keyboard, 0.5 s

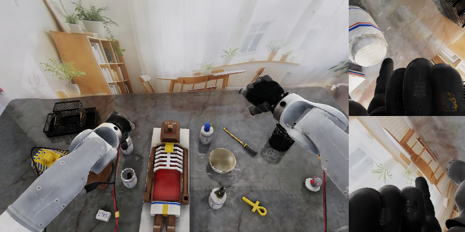R 251 483 488, -12 90 41, 26 43 -87, 38, tips -21 -127 217, -6 -166 202, -6 -114 116, 1 -118 100, 4 -112 83. L -196 634 439, 0 100 0, -2 0 100, 55, tips -33 132 201, -21 199 194, -14 134 98, -5 130 90, 3 129 80. Camera 714, 0 75 66, 100 0 0

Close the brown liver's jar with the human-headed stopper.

R> z2 L> d1 x34 thumb 11 8 -2 index 9 -12 -3
